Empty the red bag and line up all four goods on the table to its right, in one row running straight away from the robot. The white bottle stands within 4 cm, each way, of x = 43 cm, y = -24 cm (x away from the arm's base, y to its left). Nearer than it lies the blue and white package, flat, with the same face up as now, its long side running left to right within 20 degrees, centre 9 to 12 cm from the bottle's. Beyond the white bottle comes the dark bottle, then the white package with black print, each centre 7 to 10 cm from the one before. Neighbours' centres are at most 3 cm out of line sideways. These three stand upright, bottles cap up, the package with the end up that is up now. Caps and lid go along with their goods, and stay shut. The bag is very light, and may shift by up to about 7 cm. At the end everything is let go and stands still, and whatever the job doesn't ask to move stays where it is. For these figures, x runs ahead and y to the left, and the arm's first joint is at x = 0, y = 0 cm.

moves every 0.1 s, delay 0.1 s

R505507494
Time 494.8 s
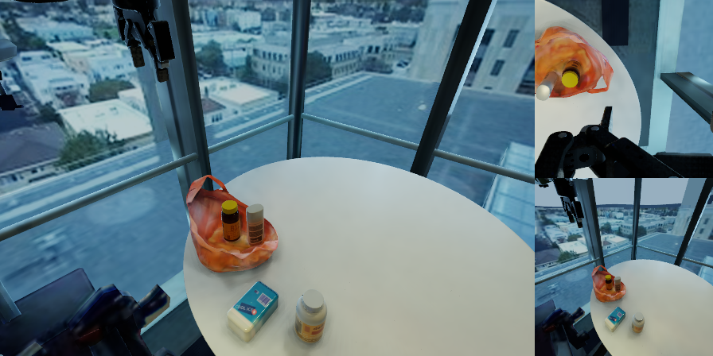C531 R445524391491598517427481566088e398457272

R509515488499500500500
R519530475498499499500
R529542465498499498500
R537553453498499497500
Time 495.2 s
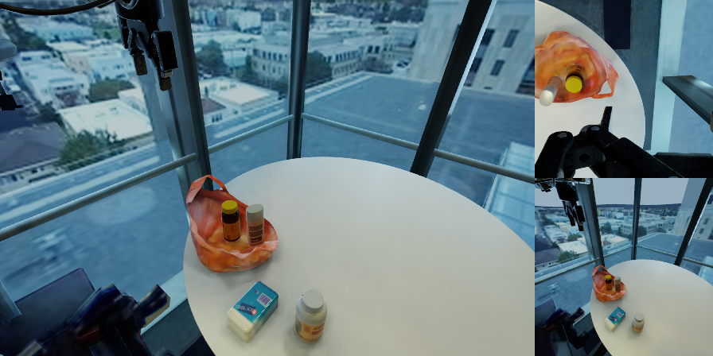C531 R449531387490598515427482566088e399457272

R541559446497498496500
R542561442497498496500
R541561441497498496500
R540561442498498496495
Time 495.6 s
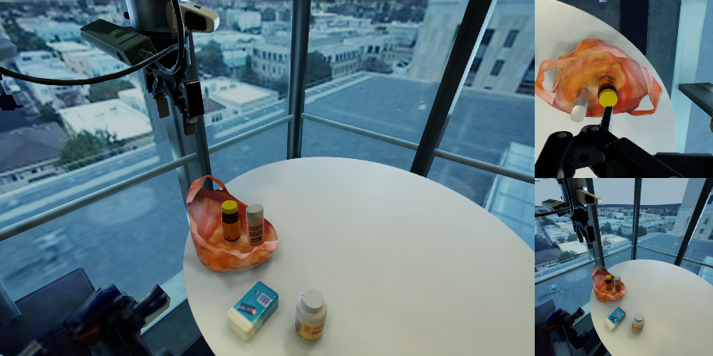C531 R462550372491599511427486567088e399457271

R539561442498498495495
R539561443497498495495
R540562444496497496500
R541563446496497497500
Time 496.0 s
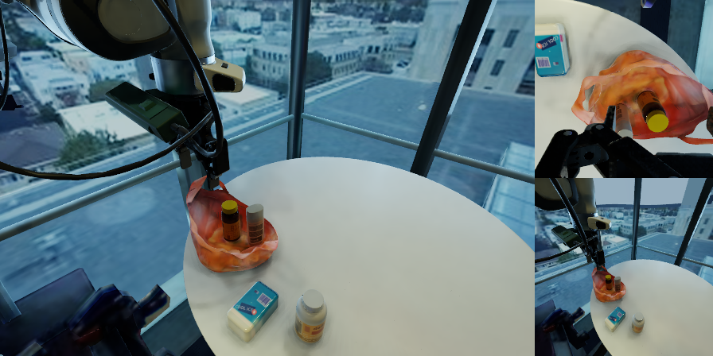C531 R473569355495600508426491566082e401456272

R542564447496497497500
R543565447496497497500
R544565447496497497500
R541561450496498497500
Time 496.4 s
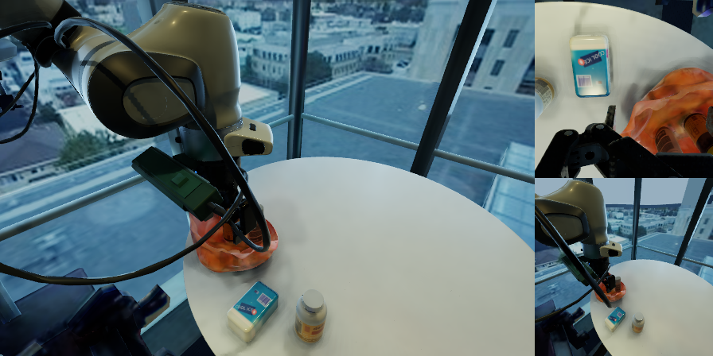C531 R486588340498600504425495566083e410456278

R539557454496498498500
R531545465496498498500
R525534473497497499500
R518519485498497499500
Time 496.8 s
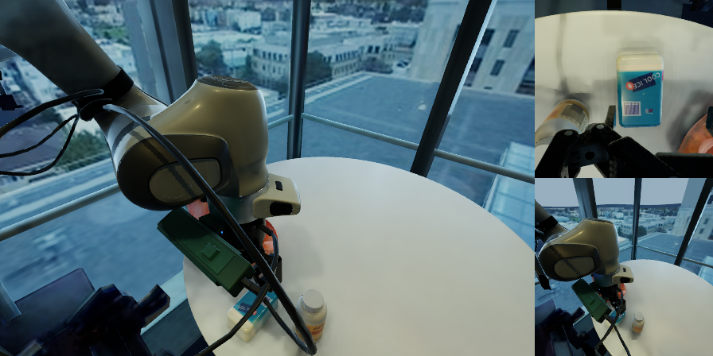C531 R494604328499600501425499566083e421457286

R514507493
R511500497
R509498498
R507497498
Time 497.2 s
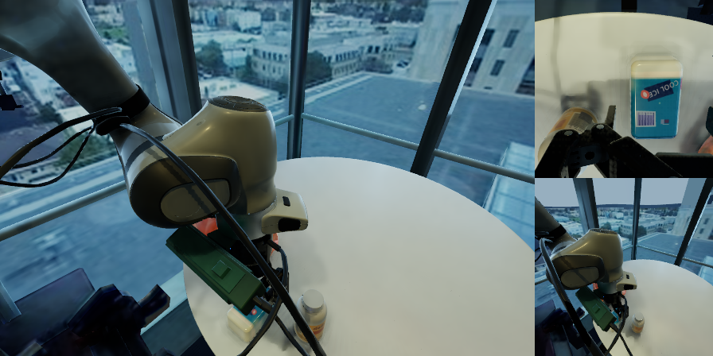C531 R496606327499600500424499565083e425458289

R507498497
R506498497
R504499497
R502500498
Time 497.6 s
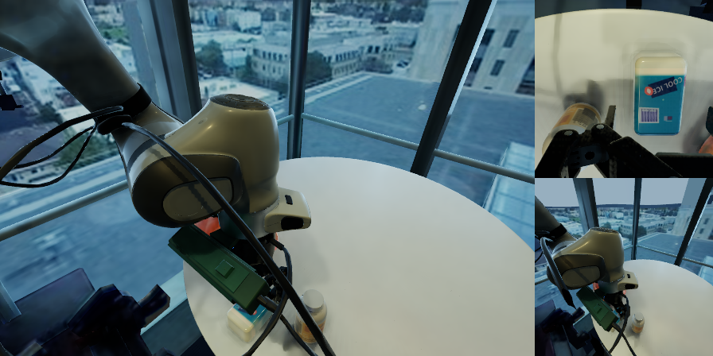C531 R497605326500600500423500564083e425458289

hold
hold
hold
R500508502
R499516505
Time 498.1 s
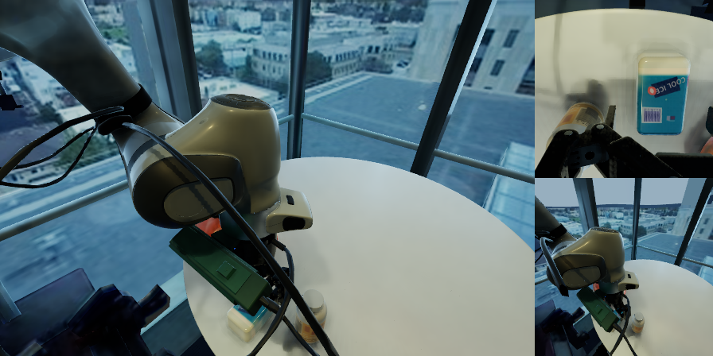C531 R498605326500600500423500564083e426458289

R499529508500499500494
R498540510500498500494
R497543510
R496541509
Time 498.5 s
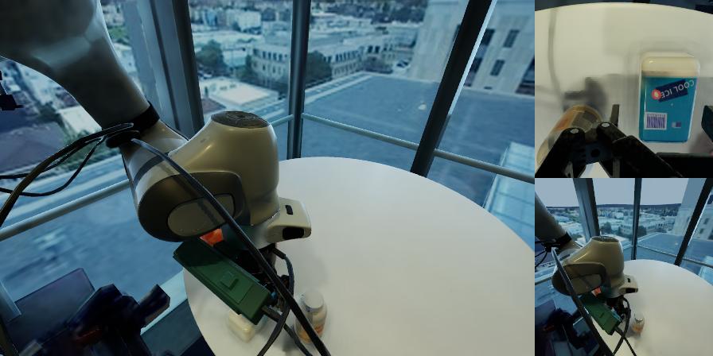C531 R498612327501600500422501562076e431460293

R498533508
R500524507
R501514506
R500507505
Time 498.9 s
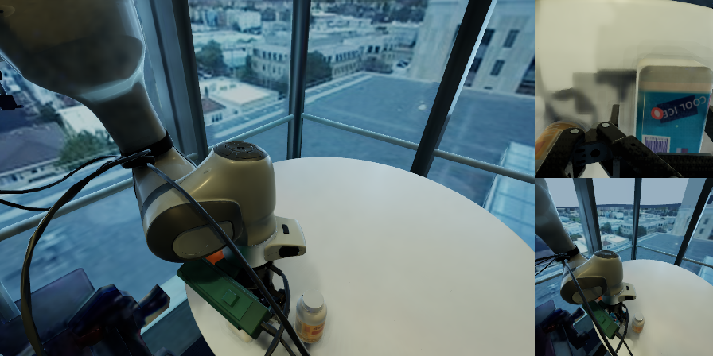C531 R497623327501600499421501561076e439464300

R498501504501502501460
R495498503501502501460
R495497503501502501460
R495497503501502501460
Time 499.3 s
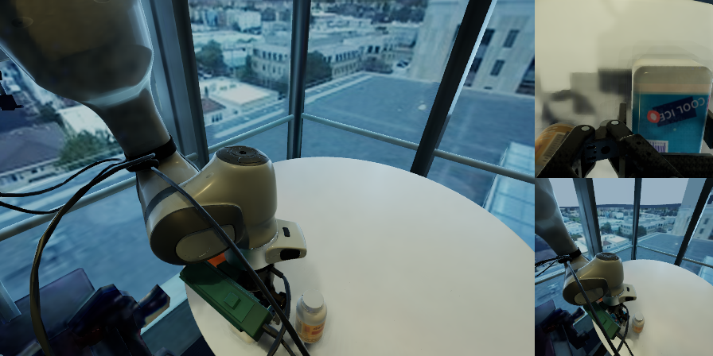C531 R497623328501600499421501562058e440464301

R495489503501502501460
R495481502501502501460
R495462502501502501460
R494445502
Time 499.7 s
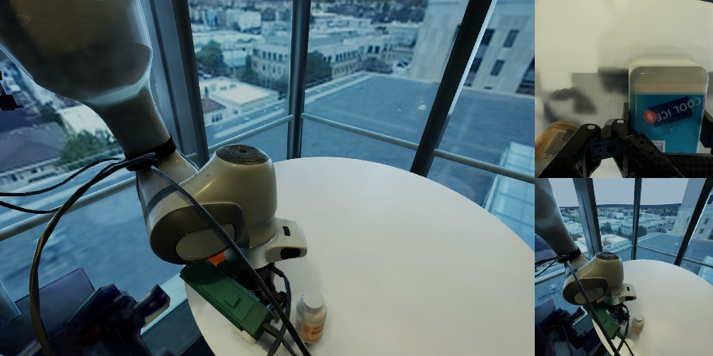C531 R498622328501600499421501561058e437463299

R493432502
R492426503
R490436503
R488448502
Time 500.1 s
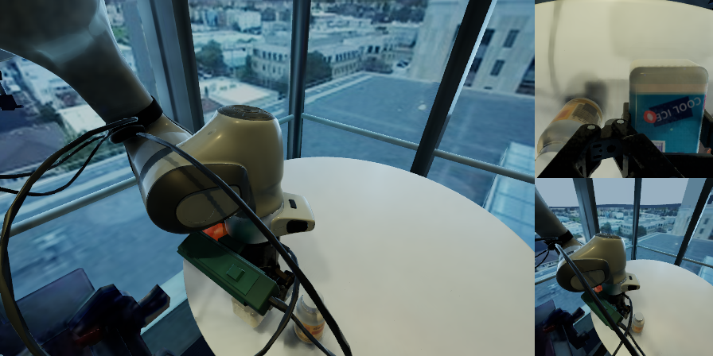C531 R499604328501600499421501561058e427458291

R487468501
R487482501
R488492500
R489496500
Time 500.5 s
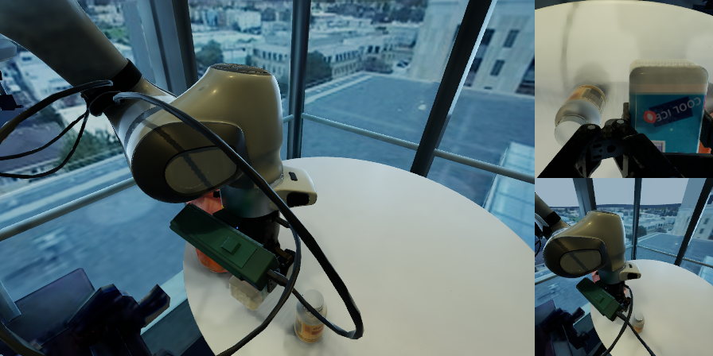C531 R499597328501600500421501561058e420456285

R489496500
R490496501
R491495501
R494495501
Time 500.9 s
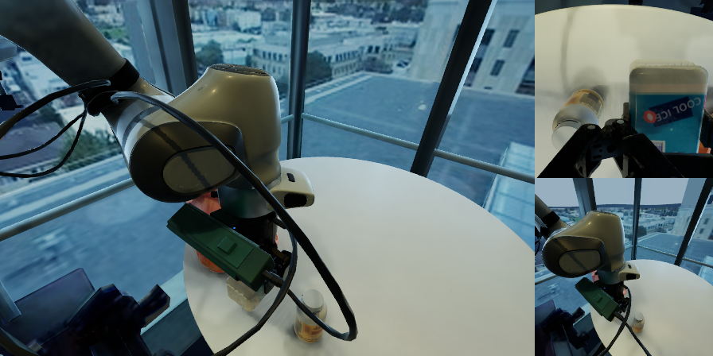C531 R498597328500600500422500562058e419456284

R496496501
R498498500
hold
hold
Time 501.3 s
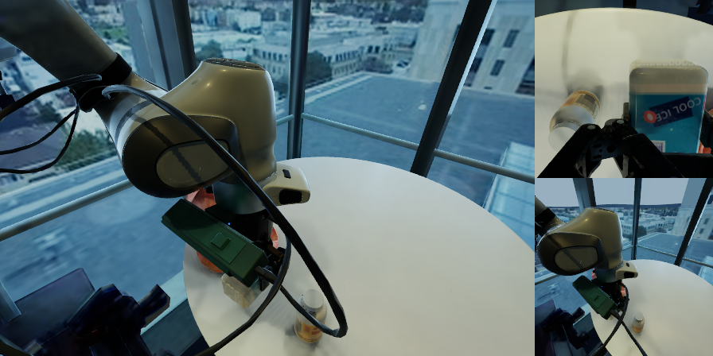C531 R496596328500600500422500563058e418456283

hold
R502501500
R502501500
R502501500
R502501501
R502501501
R502501501
R503496498500504500490
R503492495500508500490
R505487489500519500490
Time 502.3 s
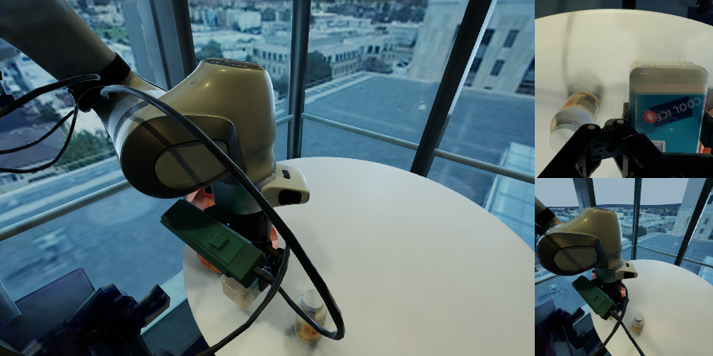C531 R496596328500600500424500565058e417456282

R507483482500528500490
R509482475500537500490
R510483471500543500490
R509486469500547499490
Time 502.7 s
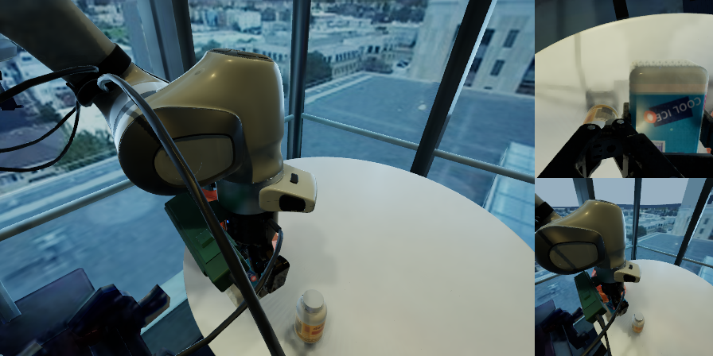C531 R499592323500600500450500586058e415456281

R509490469500548500490
R508496469499549500490
R508501469499549500490
R508508470499549500490
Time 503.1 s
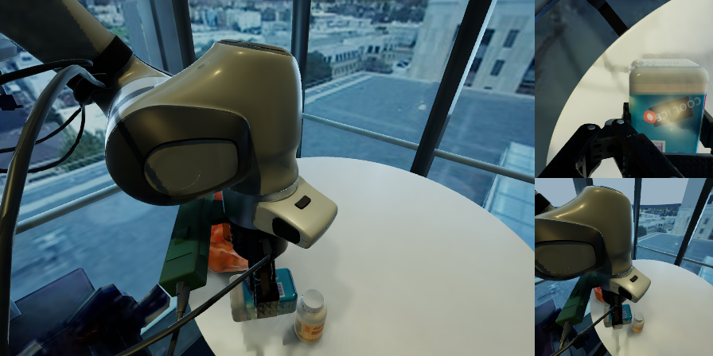C531 R501591315500600500492500600058e414456279

R508515471500548500490
R508530473500545500490
R509542475500543500490
R508556481500535500490
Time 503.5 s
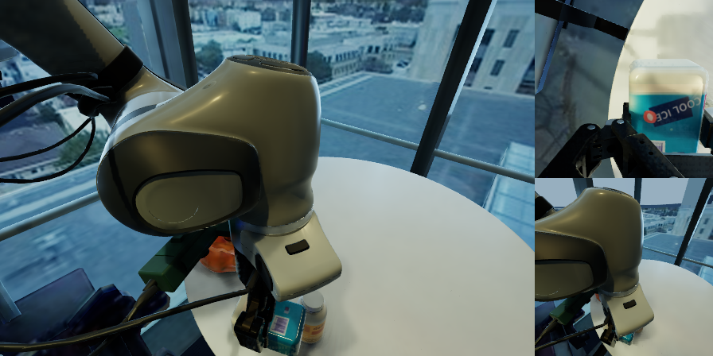C531 R504596305500600500544500590058e419456281

R507565486500527500490
R505562492501517500490
R504556496501511500490
R503543498501506500490
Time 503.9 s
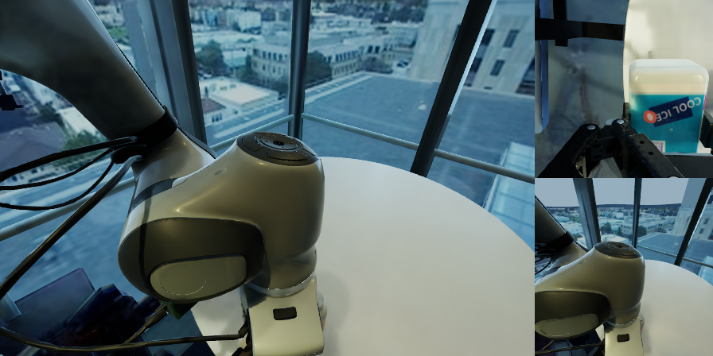C531 R504612301500600499562501579058e431459286

R505532499500504500490
R506519501
R506510502
R505505503
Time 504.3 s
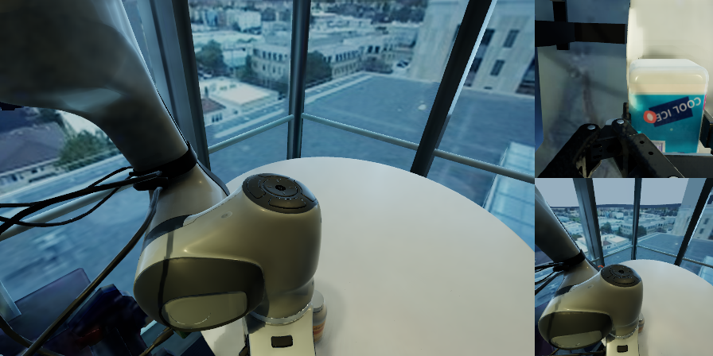C531 R504620300499600498563502578058e439462290

R504502503
R503502503
R503502503
R502503502
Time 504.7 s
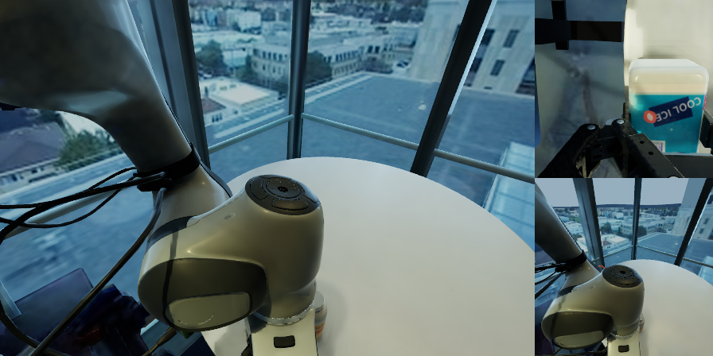C531 R505619301500600499564501577058e440462290

R502503500
R501502499
R501501499
hold
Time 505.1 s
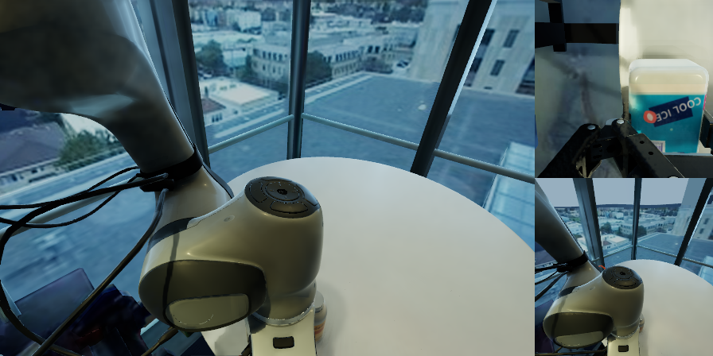C531 R505620301500600499565501576058e441463290

hold
hold
hold
hold
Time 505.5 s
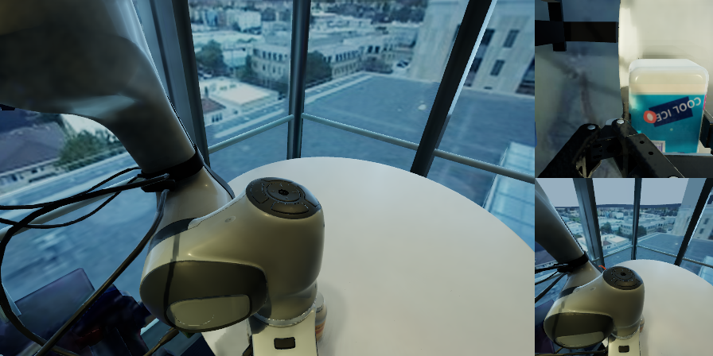C531 R506620301500600499565501576058e441463290

R499503500
R499506500
R499507499
R499508499
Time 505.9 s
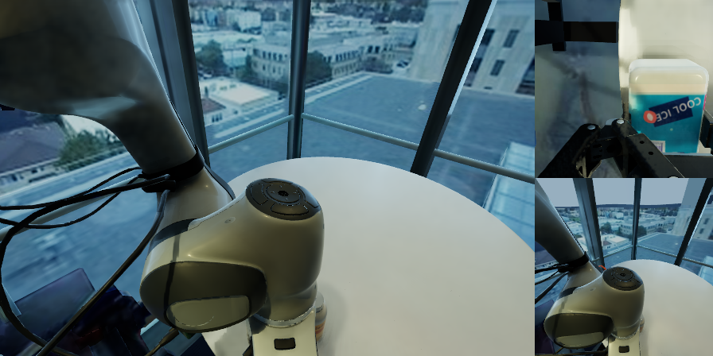C531 R506621301500600500564500577058e442463291

R500506499500500500514
R500503500500500500514
R501501500500500500514
R501500500500500500508
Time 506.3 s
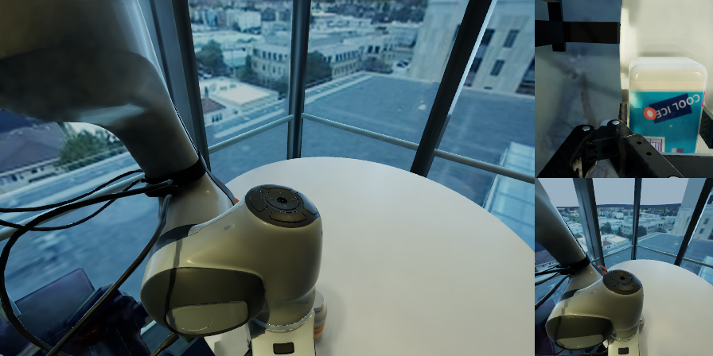C531 R506622301500600500564500577072e443464291

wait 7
R499491500
R499481500
R499464500
R498448500
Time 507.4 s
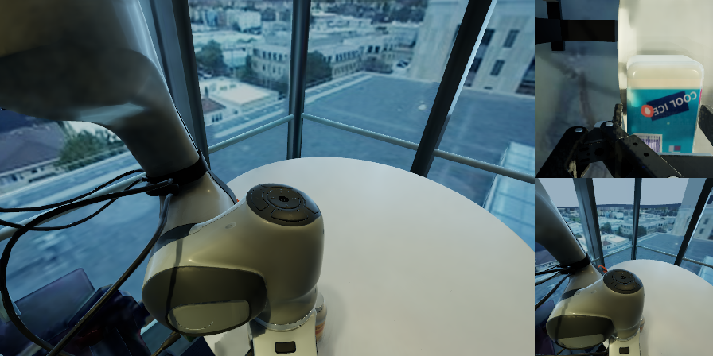C531 R506621301500600500564500577072e440463290

R496441511500495500500
R492441523500491500500
R487449544500484500500
R484457560499478500500
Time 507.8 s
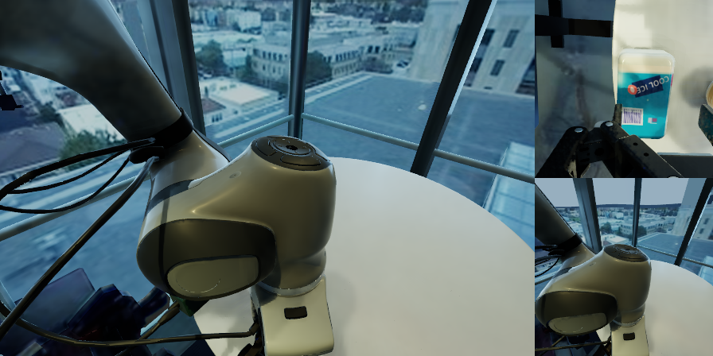C531 R507606307500600501558499582072e430459287

R483466570499473500500
R485473573498471501500
R487478572498470501500
R489481572498470501500
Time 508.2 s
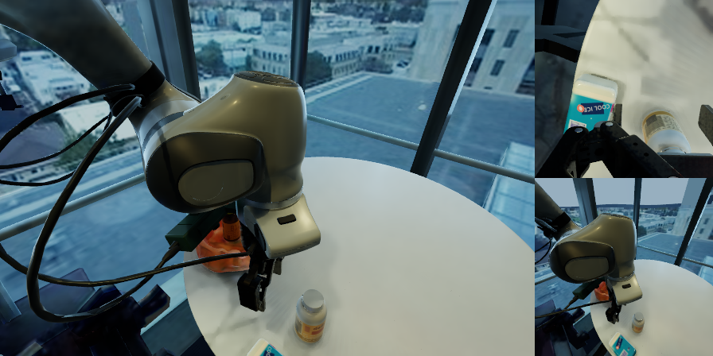C531 R502597330501600501532498595072e423457288

R490484572498470501500
R491487574498470501500
R491491575498470502500
R492493576498470502500
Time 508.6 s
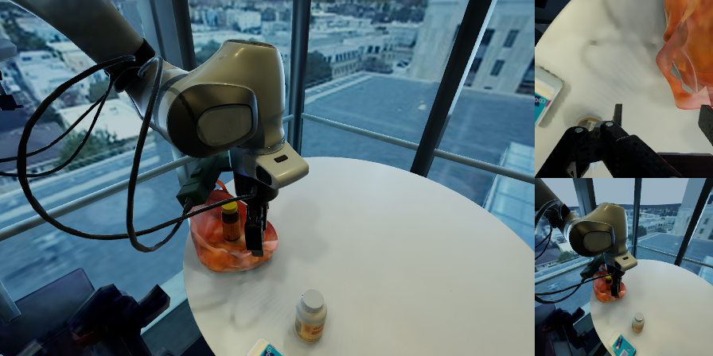C531 R499592349502600502505498600072e423458292

R493496571498472502500
R495497566498474502500
R497499551498480502500
R499499538497485501500
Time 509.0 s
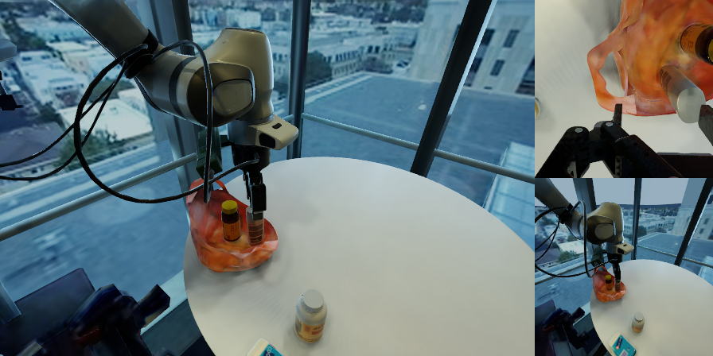C531 R495590373501600502473498596072e427460300

R500500521497491501500
R501500509497495501500
R501499502497498501500
R501498499
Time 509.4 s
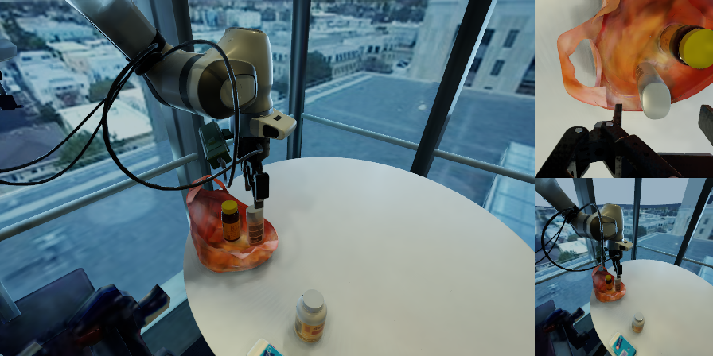C531 R495591379500600502466498594072e430461303

R500498498
R500498498
R500499499
hold
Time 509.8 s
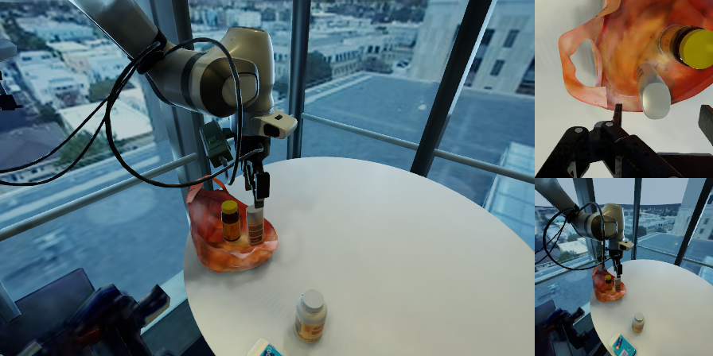C531 R495590379499600501466499594072e430461304

hold
R501500499
R501500499
hold
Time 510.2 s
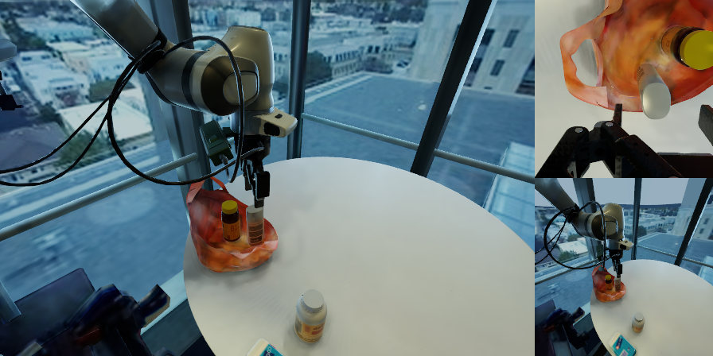C531 R495590379499600500465500594072e430462304

hold
hold
hold
R500508501
R501516503
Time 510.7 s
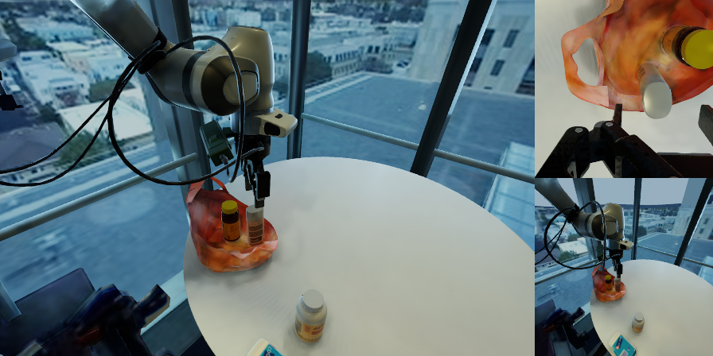C531 R495590378499600499466501594072e430462305

R501530504
R503542505
R503544505
R503542504
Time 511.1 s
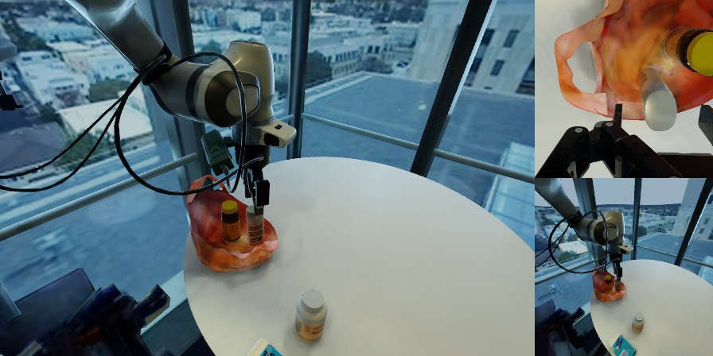C531 R495599379499600498466502594072e434464308

R503532504
R503523504502500498500
R503512504503500498500
R503505504503500498500
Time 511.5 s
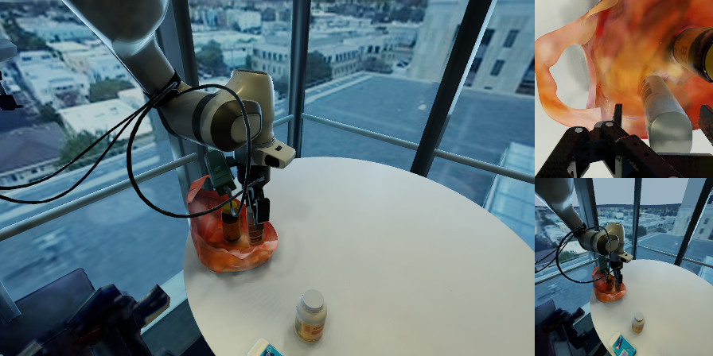C531 R495608379498600498466502594072e438467312

R501499502502500498460
R499497500502500498460
R499497500502500498460
R500497500502500498460
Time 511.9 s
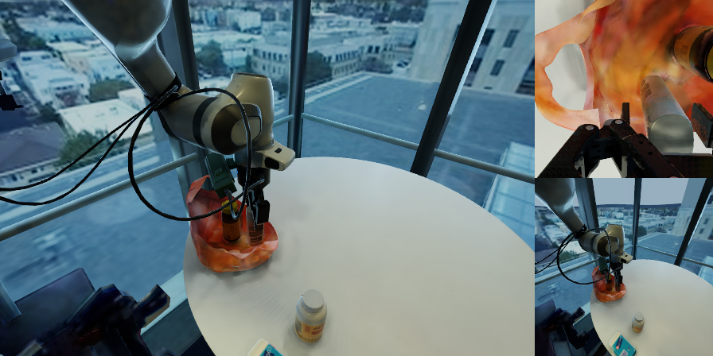C531 R495609379499600498465502594051e438468312

R500489499502500499460
R500480499502500499460
R499465499502500499467
R498452498502500499467
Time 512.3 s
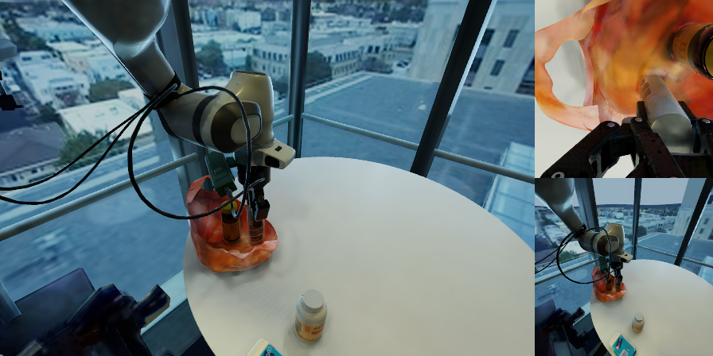C531 R496606380500600499465501594033e437466311

R496451497501500500467
R495455497
R494470497
R493483498
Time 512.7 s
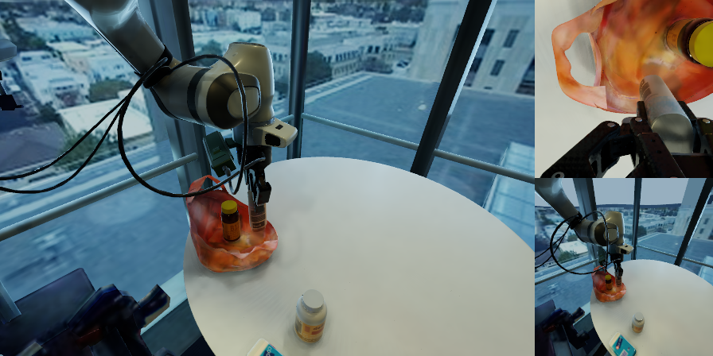C531 R497594379502600499466502594033e432463307

R493493499
R493497499
R493497500
R493497500
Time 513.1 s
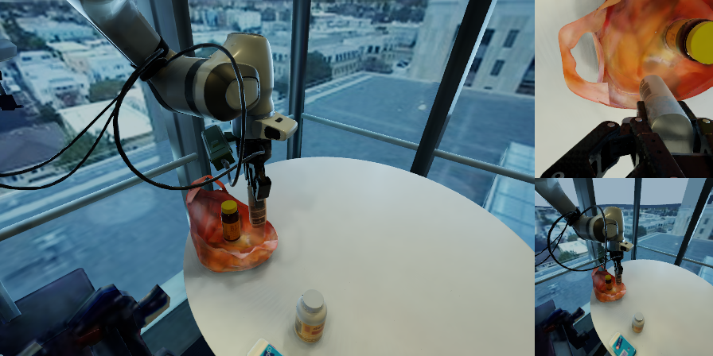C531 R496593379502600499466502594033e431462305

R493497500
R495497500
R497497499
R498498498
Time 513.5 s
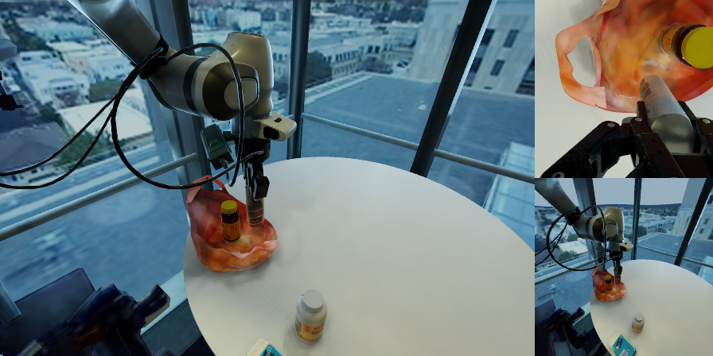C531 R495592379500600499466501594033e431462305

R499499497
R500500498
hold
hold
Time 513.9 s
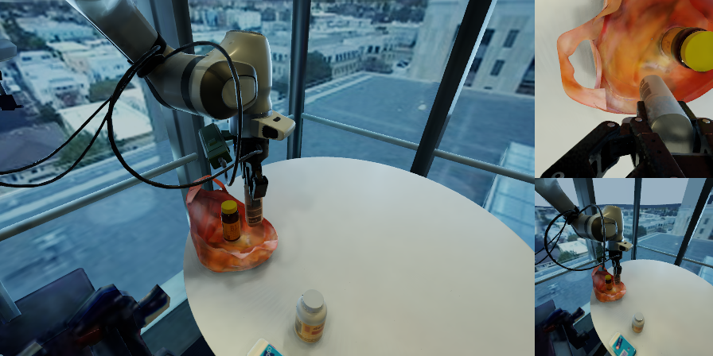C531 R494592379500600500465500594033e430462305

hold
hold
hold
hold
hold
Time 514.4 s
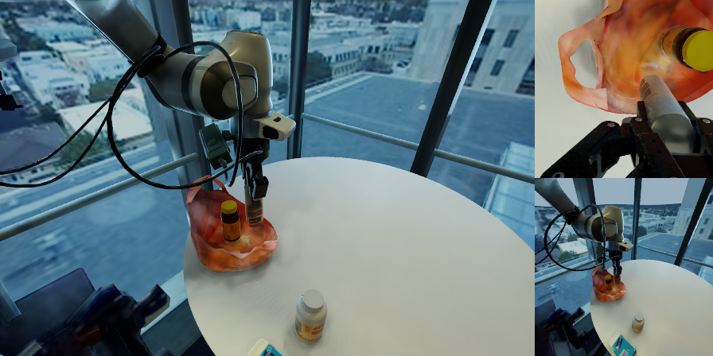C531 R495592379500600500465500594033e430462304

hold
R506494498500499500490
R512487495500497500490
R529483487500493500490
R544481481500489500490
R559486473500485500490
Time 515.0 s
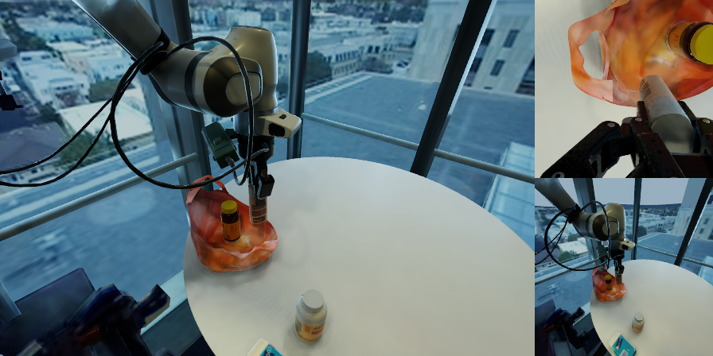C531 R500589376500600500460500591033e431462303

R569492469500482500490
R574502468499481501490
R576511470499480501490
R576521473499480502490
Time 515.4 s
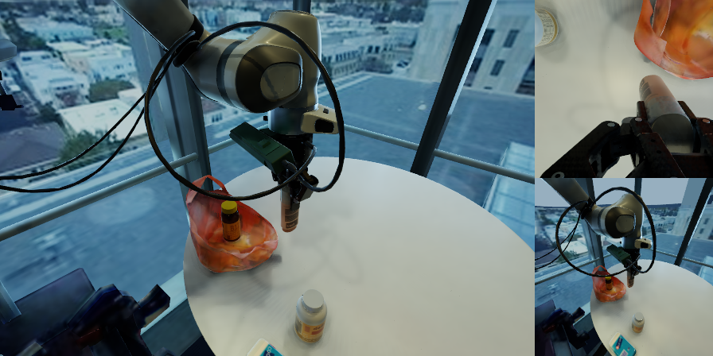C531 R521585364501600501443500582033e437463302

R576528475499480502490
R571537479498482501490
R566543482498484501490
R551545490499488501490
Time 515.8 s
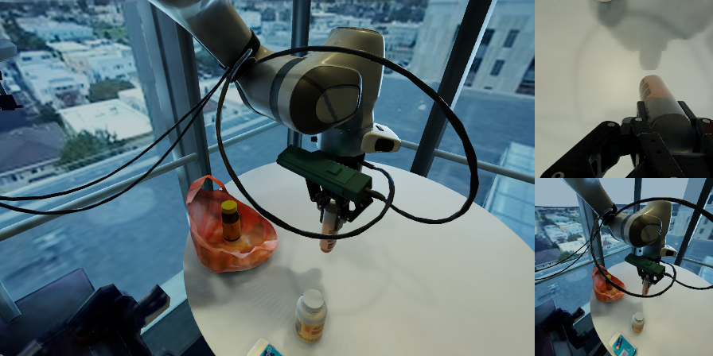C531 R540593355500600501429500570033e448470304

R539544496499491500490
R526538502500495499490
R517531506500497499490
R512520507
